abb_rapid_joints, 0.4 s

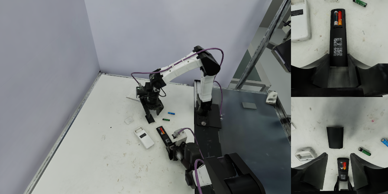R joints 17 100 70 -56 9 75, 298 -203 58, 11 -13 -99, -84 -54 -2, 49. L joints -69 103 23 57 -13 -6, 173 -43 19, 53 -76 -38, -82 -58 1, 40. Camera 234 381 826, 12 -67 -73, -98 -19 1
T_ROB_R: MoveAbsJ [17.2,100.2,69.8,-56.4,9.5,74.9], vmax, fine, tool0;
T_ROB_R: g_MoveTo 48.9;
T_ROB_L: MoveAbsJ [-68.9,103.4,22.9,57.4,-12.8,-6.4], vmax, fine, tool0;
T_ROB_L: g_MoveTo 40.2;

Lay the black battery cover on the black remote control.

T_ROB_R: MoveAbsJ [13.4,103.7,72.4,-53.5,8.4,70.1], vmax, fine, tool0;
T_ROB_R: g_MoveTo 57.7;
T_ROB_L: MoveAbsJ [-68.7,104.1,22.2,52.7,-13.3,-6.8], vmax, fine, tool0;
T_ROB_L: g_MoveTo 19.7;
